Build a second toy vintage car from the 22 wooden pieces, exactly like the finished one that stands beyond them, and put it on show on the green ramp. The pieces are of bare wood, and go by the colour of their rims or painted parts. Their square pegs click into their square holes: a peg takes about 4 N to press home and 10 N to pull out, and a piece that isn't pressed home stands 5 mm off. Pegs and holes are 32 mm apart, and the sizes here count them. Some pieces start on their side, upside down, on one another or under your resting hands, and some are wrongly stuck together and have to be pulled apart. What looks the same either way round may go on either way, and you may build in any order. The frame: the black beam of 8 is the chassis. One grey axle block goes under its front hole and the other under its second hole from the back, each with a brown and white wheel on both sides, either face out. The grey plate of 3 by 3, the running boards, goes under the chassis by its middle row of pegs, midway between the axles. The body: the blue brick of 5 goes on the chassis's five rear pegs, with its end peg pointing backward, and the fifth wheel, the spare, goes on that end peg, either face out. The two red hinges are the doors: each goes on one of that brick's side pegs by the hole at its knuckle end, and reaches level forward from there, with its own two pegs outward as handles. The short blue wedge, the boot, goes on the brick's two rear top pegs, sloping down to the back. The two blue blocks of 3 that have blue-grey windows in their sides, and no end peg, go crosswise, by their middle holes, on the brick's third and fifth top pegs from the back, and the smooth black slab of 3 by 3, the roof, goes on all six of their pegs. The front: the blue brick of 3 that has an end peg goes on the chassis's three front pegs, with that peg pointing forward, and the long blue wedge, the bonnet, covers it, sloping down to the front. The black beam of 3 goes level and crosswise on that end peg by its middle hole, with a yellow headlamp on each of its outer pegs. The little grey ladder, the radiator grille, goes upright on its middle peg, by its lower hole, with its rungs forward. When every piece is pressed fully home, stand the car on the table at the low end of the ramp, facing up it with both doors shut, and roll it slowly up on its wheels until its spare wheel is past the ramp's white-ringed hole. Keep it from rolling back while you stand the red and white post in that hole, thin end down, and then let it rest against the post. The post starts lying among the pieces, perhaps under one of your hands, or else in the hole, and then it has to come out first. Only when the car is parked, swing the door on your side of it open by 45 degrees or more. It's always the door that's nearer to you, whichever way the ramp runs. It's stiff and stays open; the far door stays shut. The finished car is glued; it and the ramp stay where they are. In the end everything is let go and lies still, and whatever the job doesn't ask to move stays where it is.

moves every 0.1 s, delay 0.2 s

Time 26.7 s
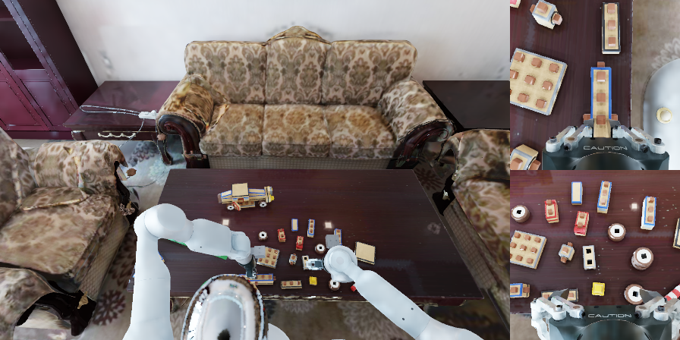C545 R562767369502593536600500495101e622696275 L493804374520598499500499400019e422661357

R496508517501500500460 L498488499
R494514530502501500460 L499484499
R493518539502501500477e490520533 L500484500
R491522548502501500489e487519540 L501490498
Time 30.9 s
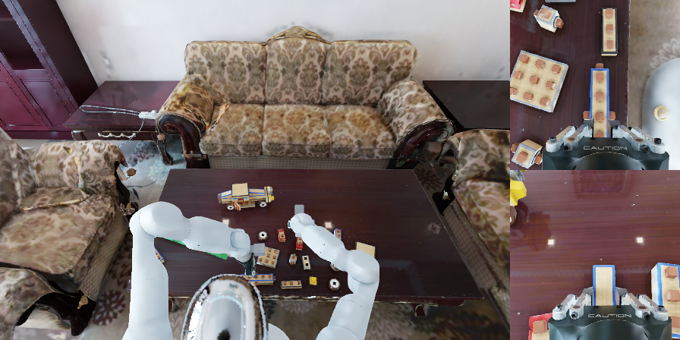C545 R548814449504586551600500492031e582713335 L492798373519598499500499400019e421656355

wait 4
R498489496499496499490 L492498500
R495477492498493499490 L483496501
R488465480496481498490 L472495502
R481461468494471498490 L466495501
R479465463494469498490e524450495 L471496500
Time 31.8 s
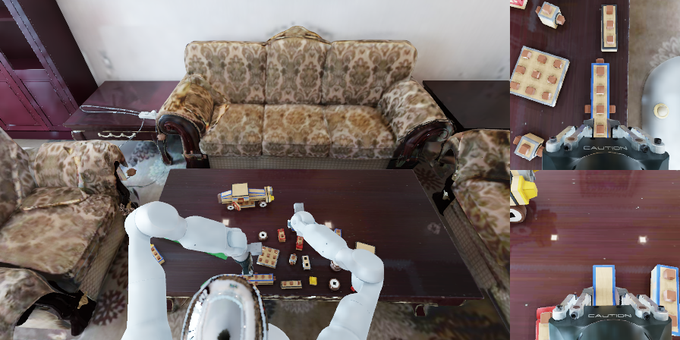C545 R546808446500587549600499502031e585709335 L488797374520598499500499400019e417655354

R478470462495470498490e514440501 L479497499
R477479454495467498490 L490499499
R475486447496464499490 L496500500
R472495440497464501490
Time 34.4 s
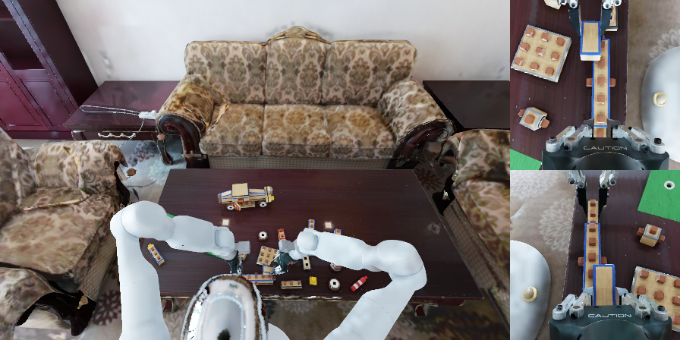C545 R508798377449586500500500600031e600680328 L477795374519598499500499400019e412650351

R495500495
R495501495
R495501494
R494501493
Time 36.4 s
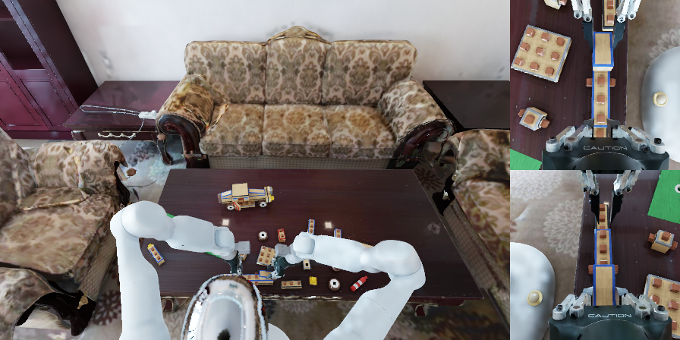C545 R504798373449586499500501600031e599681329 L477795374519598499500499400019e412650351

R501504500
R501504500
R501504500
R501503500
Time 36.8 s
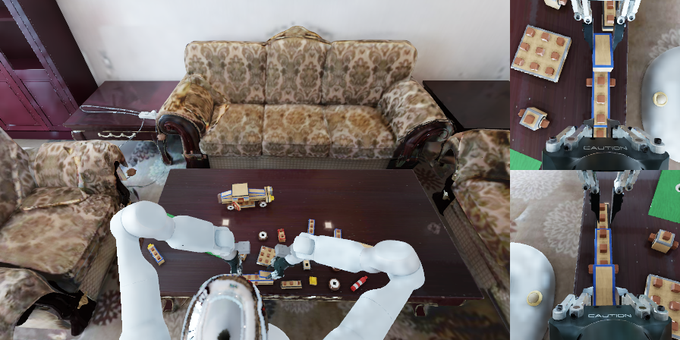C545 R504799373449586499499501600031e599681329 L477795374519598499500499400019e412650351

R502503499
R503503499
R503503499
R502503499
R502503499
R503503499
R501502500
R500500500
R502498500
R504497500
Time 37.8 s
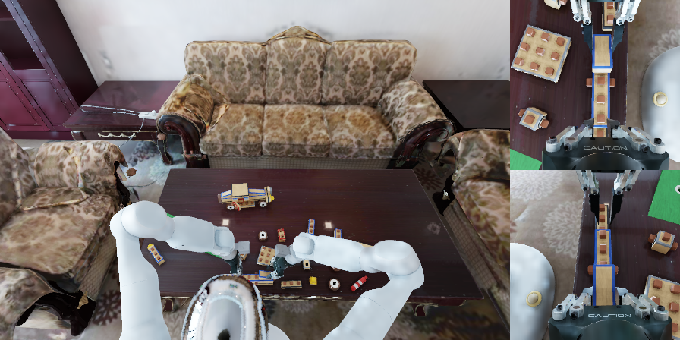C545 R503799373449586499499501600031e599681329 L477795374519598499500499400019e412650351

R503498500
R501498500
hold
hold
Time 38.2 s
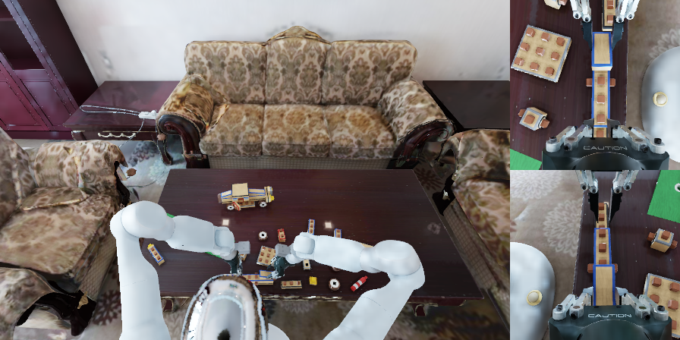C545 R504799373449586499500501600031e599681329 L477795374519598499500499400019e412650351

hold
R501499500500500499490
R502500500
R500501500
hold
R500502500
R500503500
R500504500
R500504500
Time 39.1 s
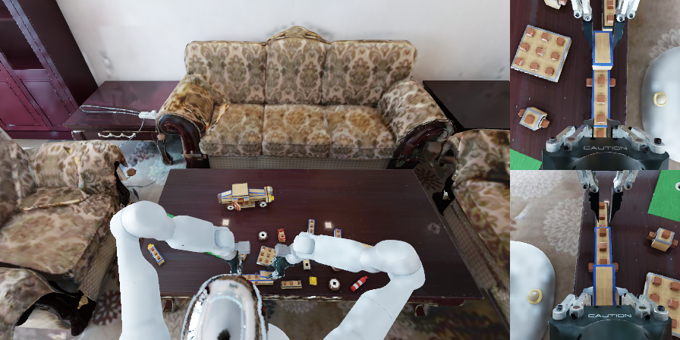C545 R505799373450587499500501600031e599681329 L477795374519598499500499400019e412650351

R501503500
R501503500
hold
hold
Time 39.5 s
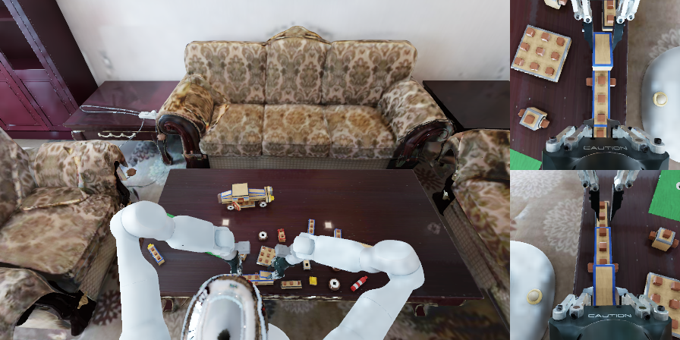C545 R505800373450586499499501600031e599681329 L477795374519598499500499400019e412650351

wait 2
R501503499500500499490
R502505499
R503506498499500499490
R503507498
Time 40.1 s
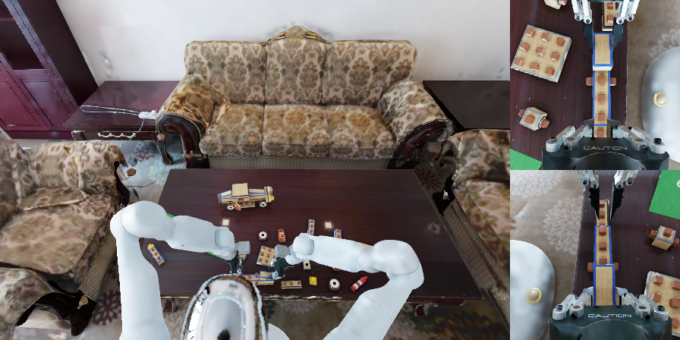C545 R505801373450587499499501600031e599681329 L477795374519598499500499400019e412650351

R503508498
R504509497499501498490
R504507497
R503505498
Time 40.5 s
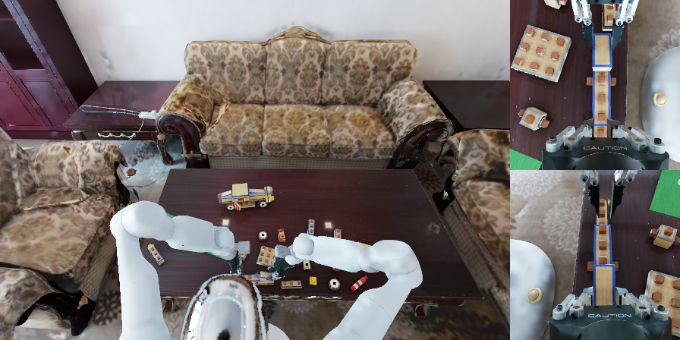C545 R505802373450587498499502600031e598682330 L477795374519598499500499400019e412650351

R503505498
R503505497
R503505497
R503505498
R503505498
R503505497
R502503499
R500501500
R500501500500500499514
R501501499500500500513
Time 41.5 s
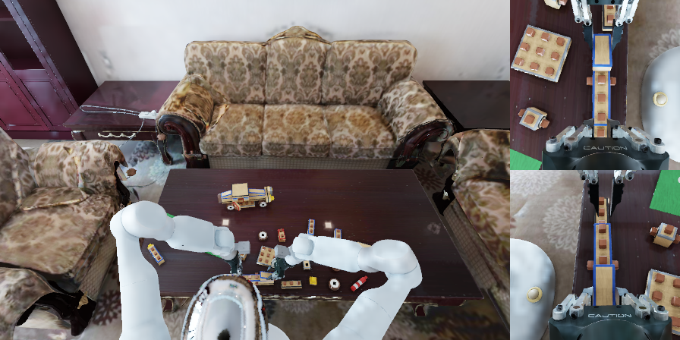C545 R505802373451587498500502600031e598682330 L477795374519598499500499400019e412650351

R501501499500500500511
hold
hold
hold
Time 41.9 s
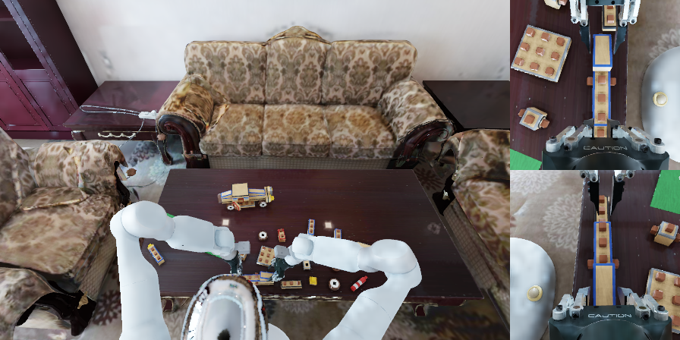C545 R505802373452588498500502600042e598682330 L477795374519598499500499400019e412650351

hold
R504492501 L489500503501502501530
R508485501 L477501506503505503530
R510482501 L458501511505508507521
R509483500 L447502512506510509506
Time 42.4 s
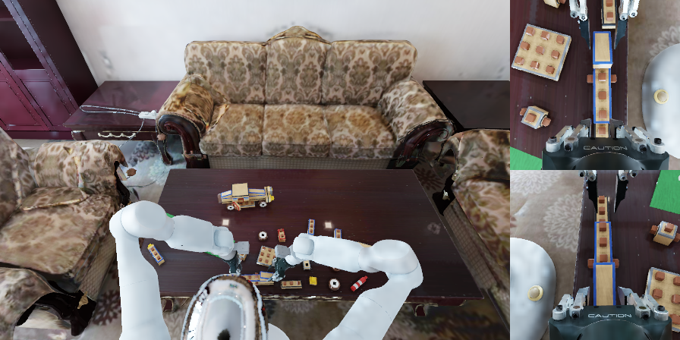C545 R506801373452587498500502600043e599681329 L474795375518598500497500400036e411649350

R505490499 L441502514506511509500
R501497500 L439502513506511509500e482494491
L439501514506511510500e481496491
L440502513506511510500
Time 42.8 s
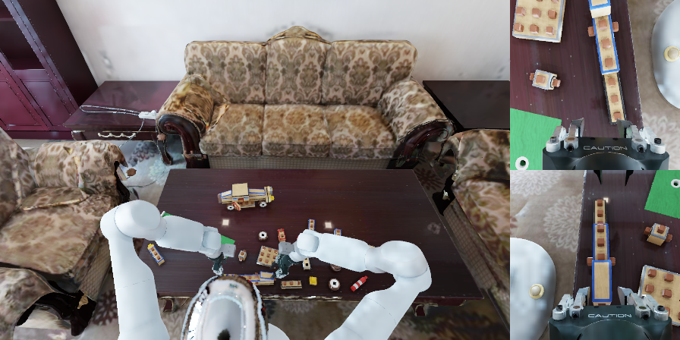C545 R509796374452587499500502600043e601678326 L453795381506600508480509402048e409644347

L441502514506512509500
L439502513505511510500
L439502514505510511500
L440501516505511511500e490501496
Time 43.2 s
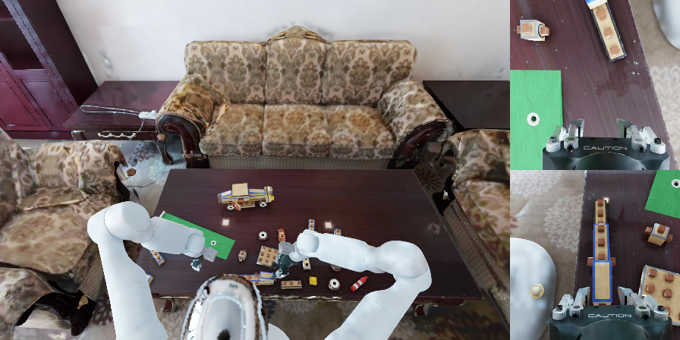C545 R509796374452587499500502600043e601678326 L427796387494598517461513409048e404642344

L439501516504511512500e489503497
L439501515503510512500
L440501516503510512500
L438502515503511512500
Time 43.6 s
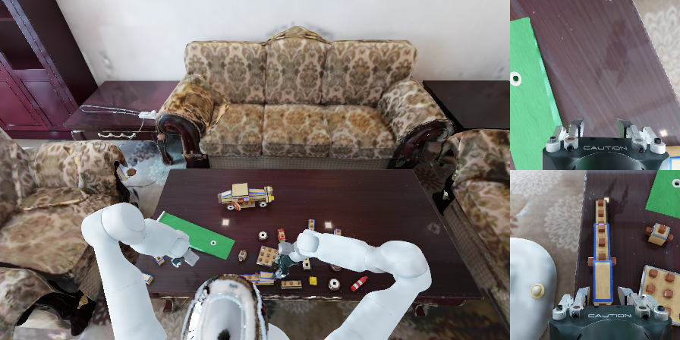C545 R509796373452587498500502600043e601678326 L403796394481595525444511418048e401642343

L442502515503511511500e482511498
L445501513503509511500e476513495
L459505511503505508500
L471508510502504505500
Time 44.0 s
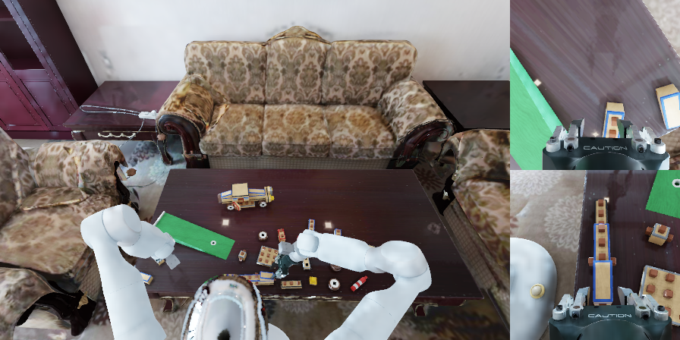C545 R509796373452587498500502600043e601678326 L379797400471590534430504429048e398645343

L482511509501502502500e484517499
L487513507e480518497
L496509505
L500502503
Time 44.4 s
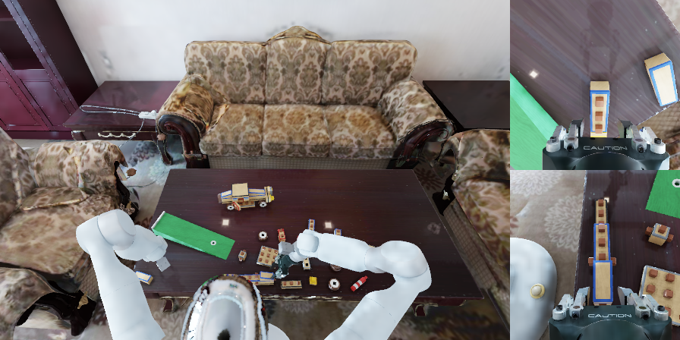C545 R509796373452587498500502600043e601678326 L367801404467587537426500433048e393650343

hold
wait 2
L496508506
L492515510500500501500
L493511507
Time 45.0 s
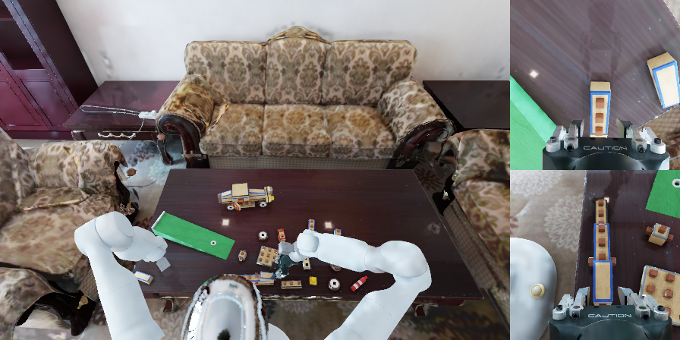C545 R509796373452587498500502600043e601678326 L367802405467587537426501432048e391654343

L495509507e491513499
L497511508e489515499
L495513505
L496508505
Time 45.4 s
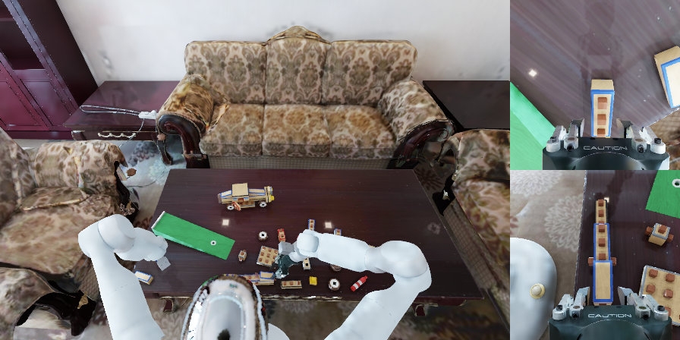C545 R509796373452587498500502600043e601678326 L365807408466586537426500433048e389659344

L497505505
L498506504
L498507503
L498506503e495508499
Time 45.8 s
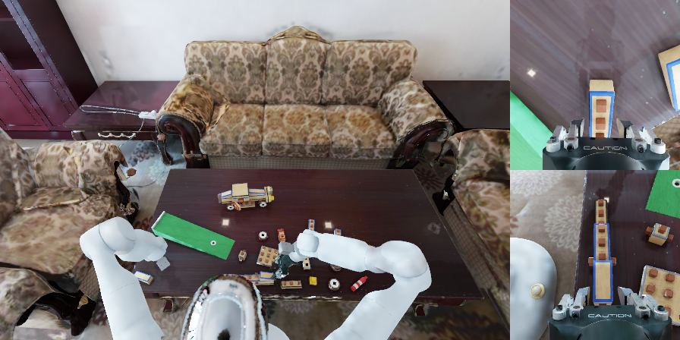C545 R509796373452587498500502600043e601678326 L363811409466586537426500432048e388663345

L498506504e495508499
L497505502
L498503501500500500460
L500501501500500500460
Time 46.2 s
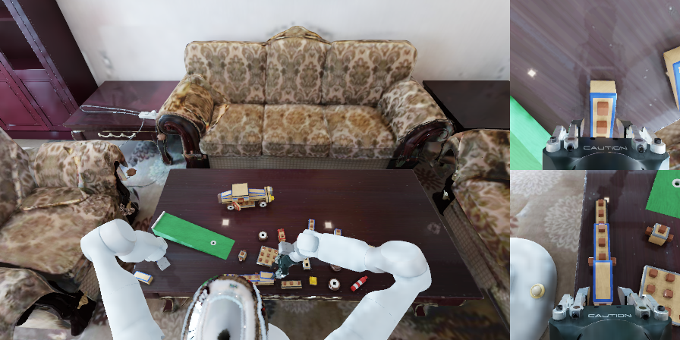C545 R509796373452587498500502600043e601678326 L362813410466587537426500432048e387666345

L501500500500500500462
L500500500500500500470
L500500500500500500470
L500500500500500500470
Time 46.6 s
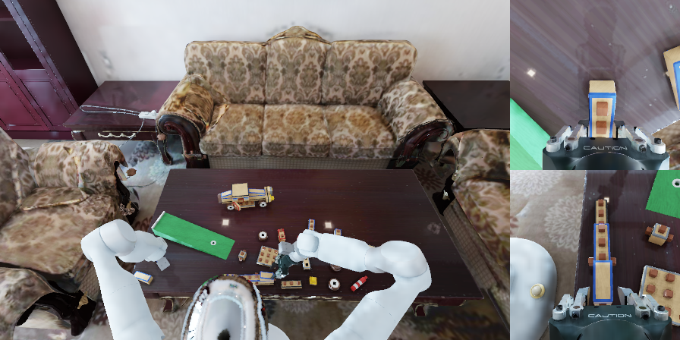C545 R509796373452587498500502600043e601678326 L362814410466586537426500432031e387666345

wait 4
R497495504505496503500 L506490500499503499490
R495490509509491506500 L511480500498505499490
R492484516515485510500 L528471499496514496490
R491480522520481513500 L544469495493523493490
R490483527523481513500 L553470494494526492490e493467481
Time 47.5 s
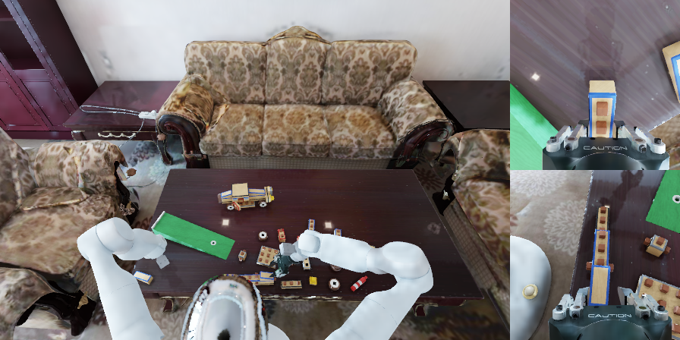C545 R507793375446584501489492599043e602678325 L366808411471588537421500438031e387661343

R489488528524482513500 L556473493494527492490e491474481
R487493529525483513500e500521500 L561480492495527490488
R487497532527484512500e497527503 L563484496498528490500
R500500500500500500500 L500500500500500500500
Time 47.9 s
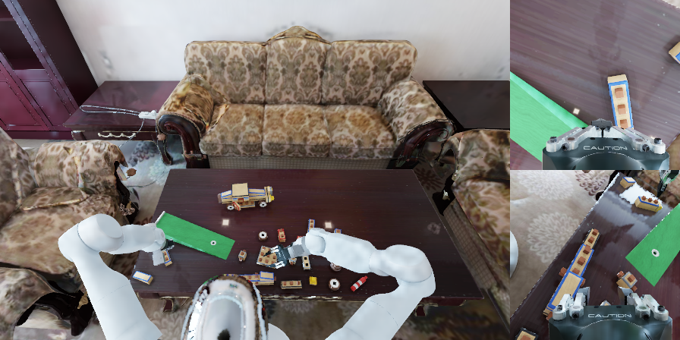C545 R502786386429570510466455583043e604680324 L388796409496593536404506473000e385649337

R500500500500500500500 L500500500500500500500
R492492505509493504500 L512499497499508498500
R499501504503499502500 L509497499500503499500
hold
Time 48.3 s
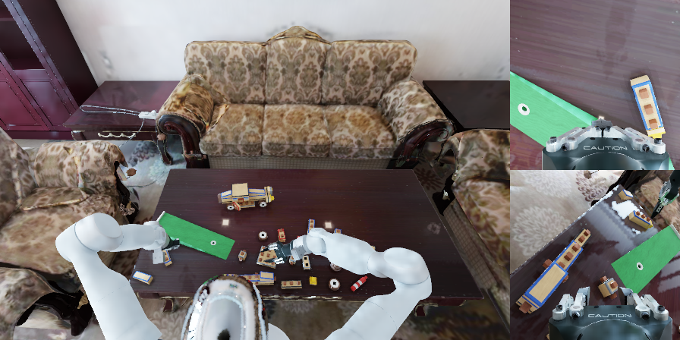C545 R500785390424564513462441571043e603685324 L397795408506594534401511487000e386647336

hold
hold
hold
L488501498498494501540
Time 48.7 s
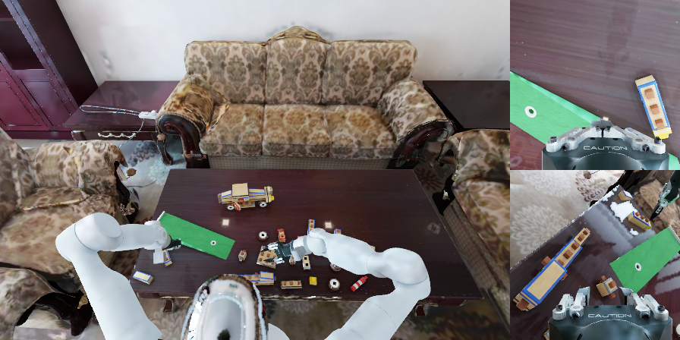C545 R500786390424563513462440570043e603686324 L399794408507594534401511489000e386646336

L476501496496487502540
L463501494495480504540
L453502492494475506522e489507495
L460506494495479505509e489511498
L473509498497485502500
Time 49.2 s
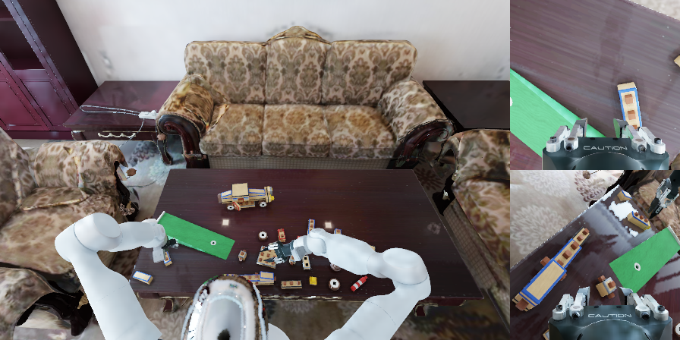C545 R500786391423563513463440570043e603686324 L387795406495596529406506466043e385647336

L486513501498493501500
L493515504
L498510503
L499503502
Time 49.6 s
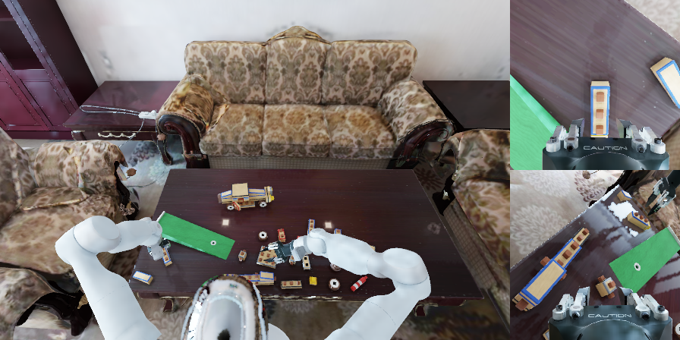C545 R500786391423563513463440570043e603686324 L377799405487597523414500449048e383651337

hold
hold
hold
L500510503
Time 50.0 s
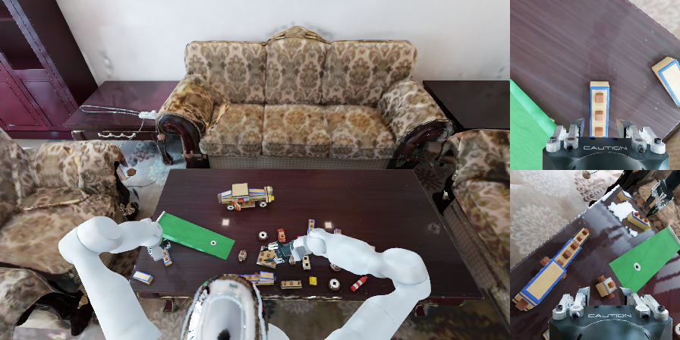C545 R500786391423563513463440570043e603686324 L377800405487597523414500449048e383653338

L499519505500499501500
L499514503
L498511504
L497512505
L497514503
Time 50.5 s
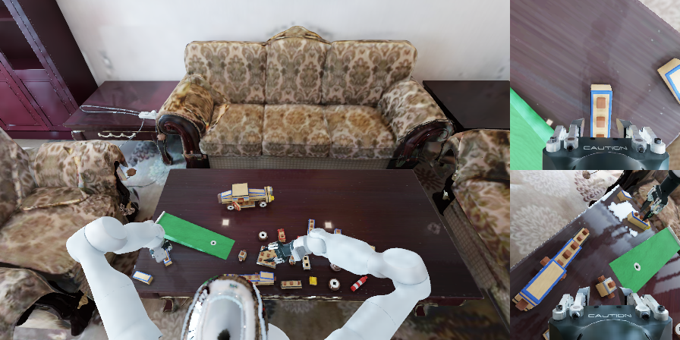C545 R500786391423563513463440570043e603686324 L377806406486597522414500449048e385658341

L499508504
L499506503
L499506503
L498507502
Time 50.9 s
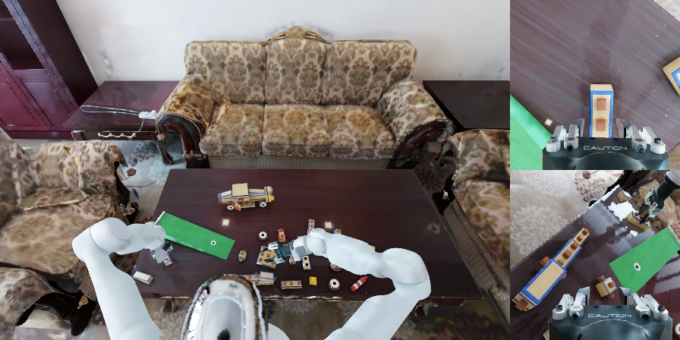C545 R500786391423563513463440570043e603686324 L376811407486597522414499449048e385662343

L499507503
L499507503
L499505502
L499502501500500500460
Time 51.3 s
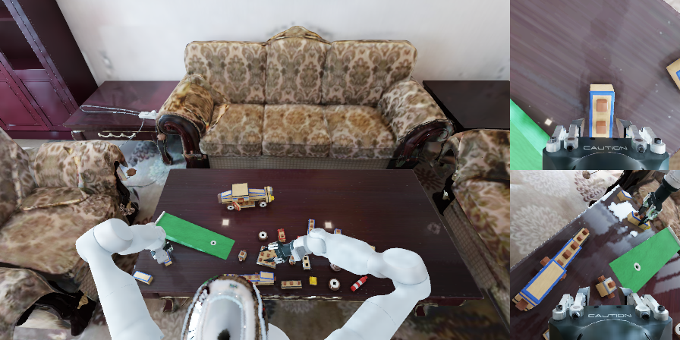C545 R500786391423563513463440570043e603686324 L376813408486596522414499449048e386664344

L500501501500500500460
L501501500500500500463
L501501500500500500470
L501501499500500499470
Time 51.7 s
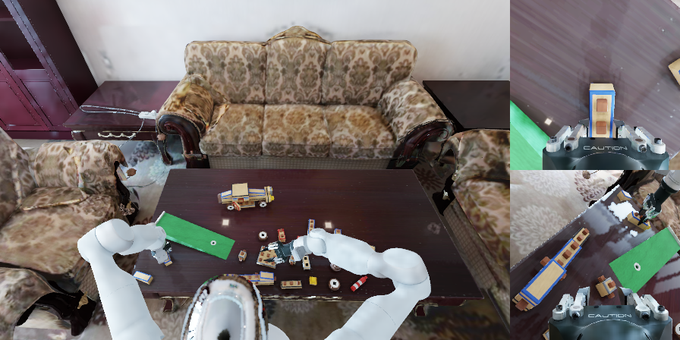C545 R500786391423563513463440570043e603686324 L375814408486596522414499449031e386665344

L501501499500500499470
hold
hold
hold
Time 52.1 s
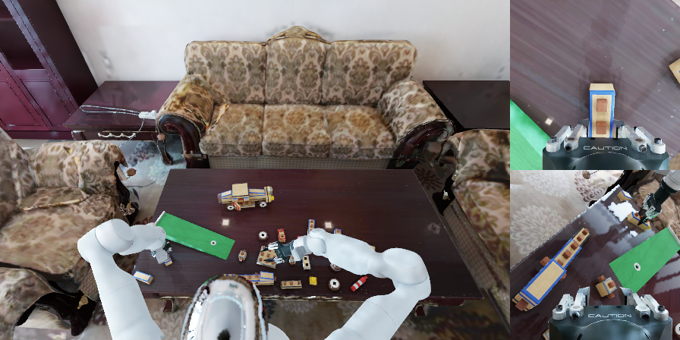C545 R500786391423563513463440570043e603686324 L375814409486596523414500449031e386664344

hold
R504499505506497500500 L500488499
R508497510512494500500 L500476499500501500490
R516495517520490500500 L514469500503507500490
R520493522526487500500 L530470496505512498490
R522494524528487500500 L550483492506517497490
R522494524528487500500 L559494491508520497490
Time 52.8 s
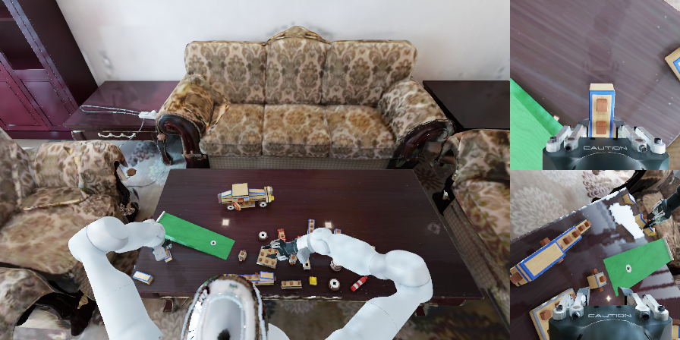C545 R503784395421559518455425548043e605687322 L380804410489596527411502455031e385657341

R515497520522490500500 L566500488508521496490e498496497
R509500518516493500500 L565498490508521495490e497500498
R497505512508496500500 L567496492507522494490
R490509508 L565497492506523495490
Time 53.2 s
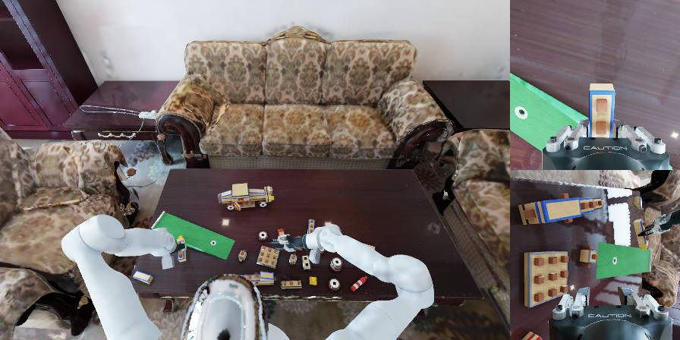C545 R510781404417551524450414509043e606690320 L403800408502592540402510484031e386652339

R491505503 L566497494506523495490
R497502502 L564498493506523495490
R501500502 L564497493505524494490e508508509
L564496493504524494490e509510509
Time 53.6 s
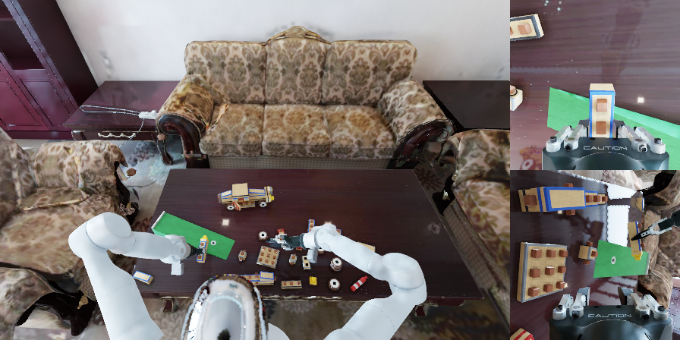C545 R507783406417550524450414504043e603692323 L427799406521587545402517514031e389652341

Re497493505 L562495496504524494490
Re497491506 L563495498504525494490
L562496499503525494490
L562496499502525494490
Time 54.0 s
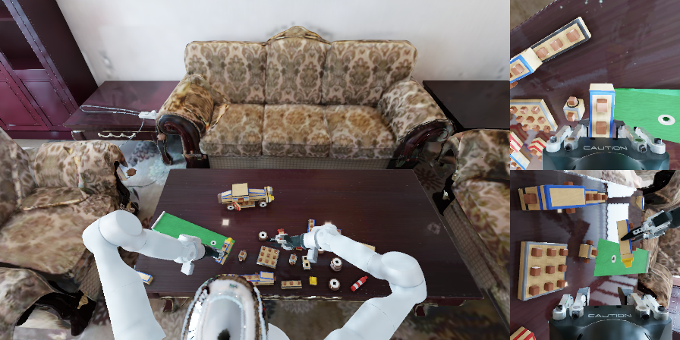C545 R508784406417550524450414505043e603691324 L458797402547580536419524553031e395656346

L557496500502523494490
L553496501502522495490e521519513
L538497502502516497490e514516509
Re496491506 L527496505502510497490
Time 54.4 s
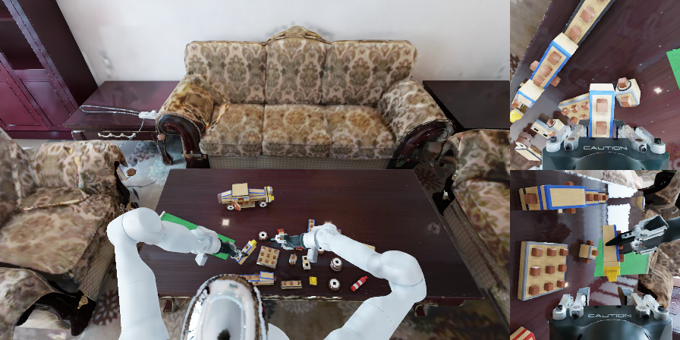C545 R508784406417550524449414505043e603690324 L484796400564575517446529579031e406661353

Re496492505 L512498503501505498490
L503500502
hold
hold
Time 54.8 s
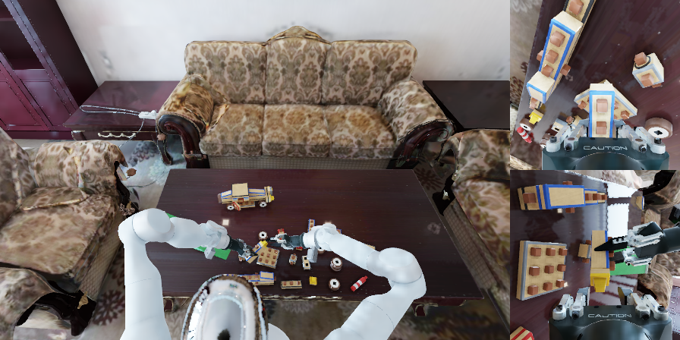C545 R507783406417550524450414504043e602689325 L494795400569572509458529586031e410666355

hold
hold
hold
hold
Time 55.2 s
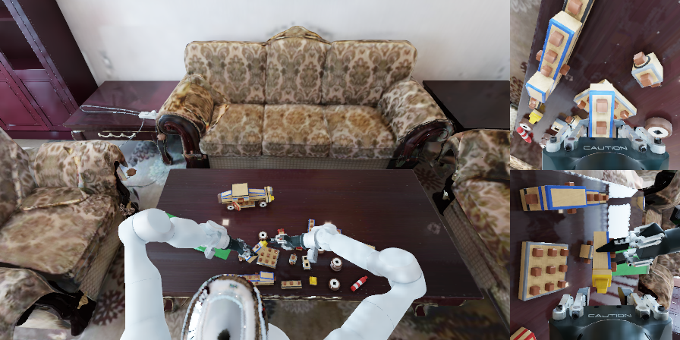C545 R508784406417550524449414505043e602689325 L494795400569572509458529586031e410666355

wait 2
R495505500
R491510500
R493509498500501500500
R494507500
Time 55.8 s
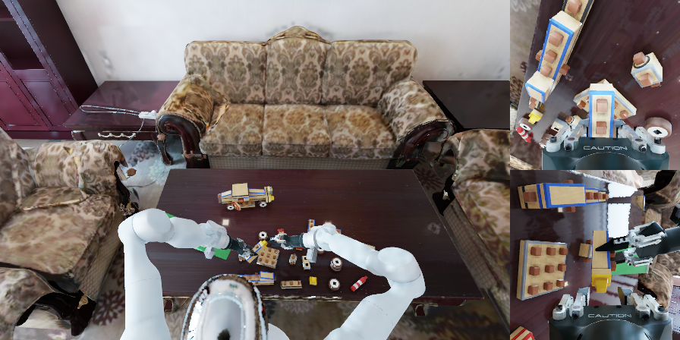C545 R506784407417550525449414504043e601689326 L494795400569572509458529586031e410666355

R493506501
R492506501
R495504502
R496505502e494498506
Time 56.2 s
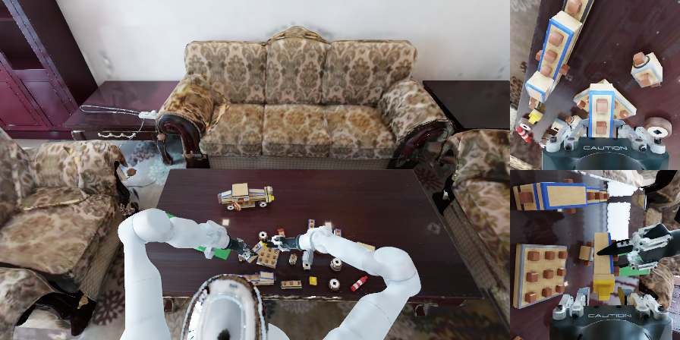C545 R503787407417550525450414505043e599690328 L494795400569572509458529586031e410666355

R496505502e493498507
R495505501
R496503502
R498502501500500500460
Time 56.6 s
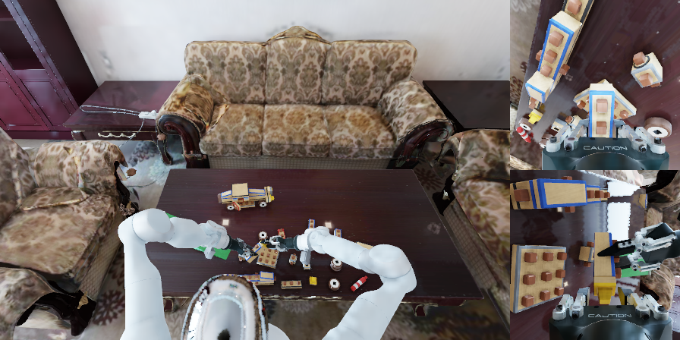C545 R501789407417550525450414505043e597691330 L494795400569572509458529586031e410666355

R500502500500500500460
R501502500500500500469
R500502500500500499470
R500501500500500499470
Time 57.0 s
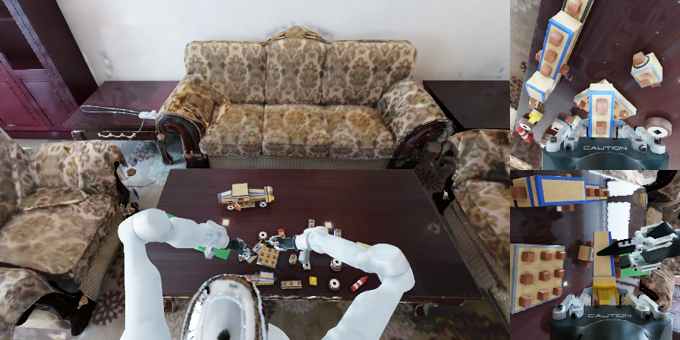C545 R500789408417550525450414505031e596691331 L494795400569572509458529586031e410666355

hold
hold
hold
hold
